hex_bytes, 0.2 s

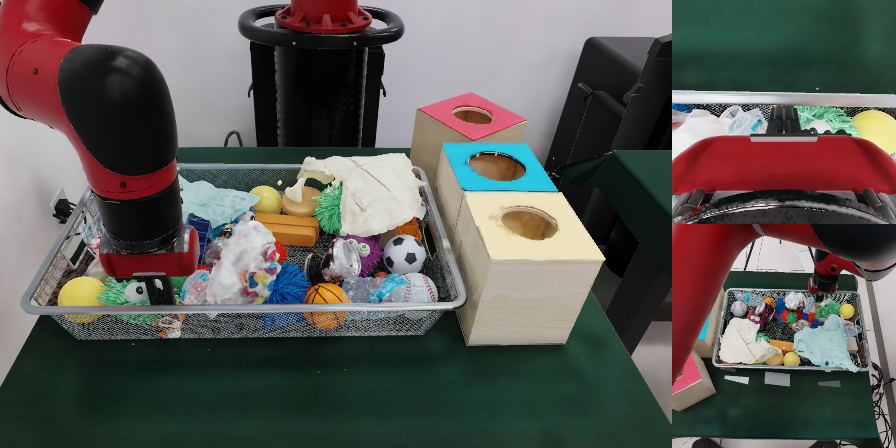R -191 466 440, 0 100 -1, -100 0 -7, 0. Camera 521, 2 61 79, 100 -4 0

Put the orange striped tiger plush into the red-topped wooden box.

7EC808802800800800FFF
